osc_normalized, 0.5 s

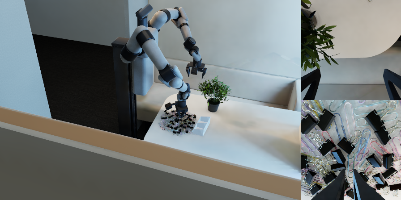R 305 -24 26, 0 -1 -100, -47 88 -1, 11. L 341 192 224, -2 2 -100, -100 -3 2, 89. Base. Camera 642 -1595 1248, -27 78 -56, 94 33 0

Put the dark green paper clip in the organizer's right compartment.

[-0.010, 0.007, -0.049, 0.001, 0.003, -0.012, 0.89, 0.000, 0.000, 0.000, 0.000, 0.000, 0.000, -0.98, 0.000, 0.000, 0.000]
